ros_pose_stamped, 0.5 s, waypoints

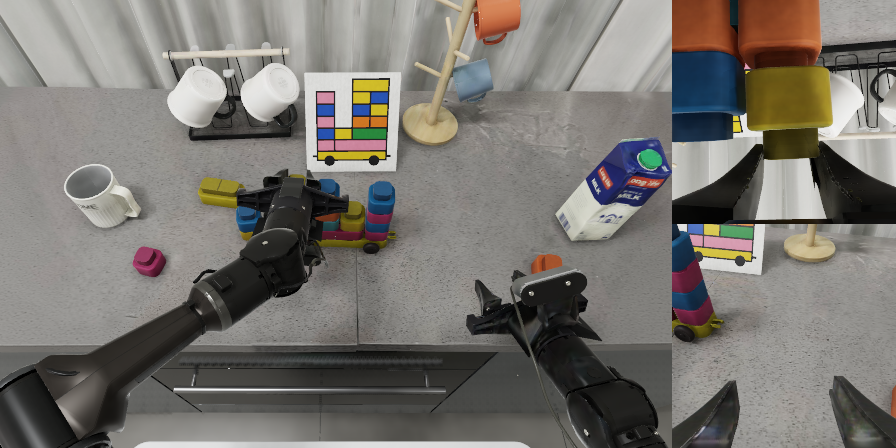R 263 -244 135, 88 16 -45, 20 -98 3, 59. L 426 62 175, 91 -4 -42, 5 100 1, 24. Camera -3 5 697, 55 -1 -84, 0 -100 1
right_pose: {position: {x: 0.2630, y: -0.2438, z: 0.1351}, orientation: {x: -0.846, y: -0.091, z: -0.524, w: 0.041}}
right_gripper: {position: 0.0594}
left_pose: {position: {x: 0.4256, y: 0.0622, z: 0.1751}, orientation: {x: 0.024, y: 0.841, z: -0.008, w: 0.540}}
left_gripper: {position: 0.0235}

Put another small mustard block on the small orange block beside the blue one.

right_pose: {position: {x: 0.2630, y: -0.2439, z: 0.1349}, orientation: {x: -0.846, y: -0.091, z: -0.524, w: 0.041}}
right_gripper: {position: 0.0604}
left_pose: {position: {x: 0.4264, y: 0.0598, z: 0.1653}, orientation: {x: 0.025, y: 0.843, z: -0.007, w: 0.537}}
left_gripper: {position: 0.0000}
